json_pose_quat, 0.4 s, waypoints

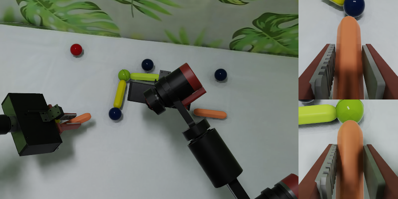R 515 -42 57, 52 -6 -85, -12 -99 0, 21. L 415 181 61, 37 -65 -67, -87 -50 1, 21. Camera 55 -34 932, 44 3 -90, 6 -100 0
{"right": {"position": [0.515, -0.042, 0.057], "rotation": [0.016, 0.960, -0.056, 0.272], "gripper": 0.021}, "left": {"position": [0.415, 0.181, 0.061], "rotation": [0.207, 0.791, -0.455, 0.352], "gripper": 0.021}}

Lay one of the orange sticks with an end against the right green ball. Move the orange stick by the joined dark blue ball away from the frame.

{"right": {"position": [0.515, -0.043, 0.039], "rotation": [0.017, 0.961, -0.058, 0.271], "gripper": 0.000}, "left": {"position": [0.414, 0.182, 0.045], "gripper": 0.000}}
